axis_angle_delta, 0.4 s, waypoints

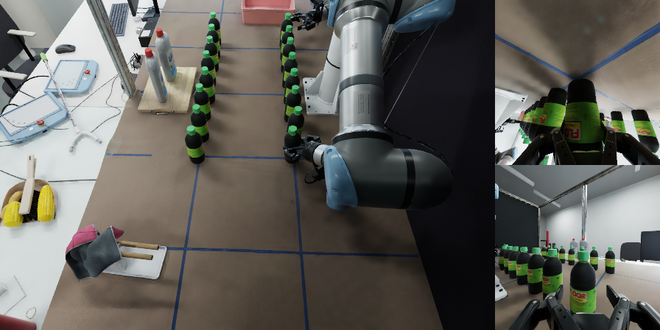R 165 -449 119, 85 52 -4, 52 -85 0, 88. L 226 401 100, 48 -70 -54, 78 61 -10, 66. Camera 381 1143 993, 2 -58 -81, -100 -2 0

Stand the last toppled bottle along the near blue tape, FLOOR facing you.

right position: 0.0 0.0 0.0; gripper: 8.8
left position: -1.9 0.3 -1.0; rotation: 0.19 -0.94 -0.28 6.6; gripper: 2.6
